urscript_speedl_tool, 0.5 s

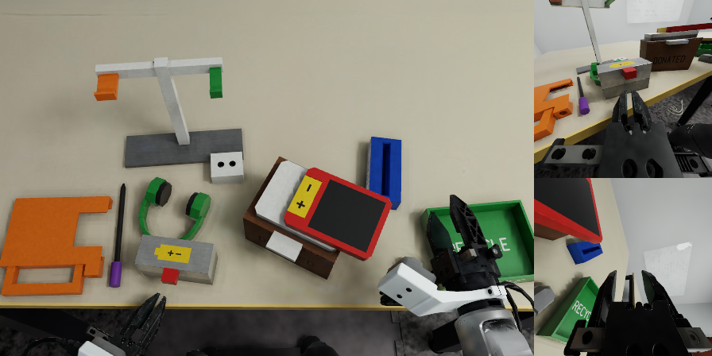R 224 529 226, -11 10 99, 27 -95 13, 41. L -153 644 138, 46 0 89, 89 1 -46, 7. Camera 677, 0 89 46, 100 0 0

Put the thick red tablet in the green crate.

speedl(in_tool([0.120, -0.095, -0.041, -0.08, 0.14, -0.41]), a=5) # right
rq_move(130) # right
speedl(in_tool([0.000, 0.000, 0.000, 0.00, 0.00, 0.00]), a=5) # left
rq_move(236) # left
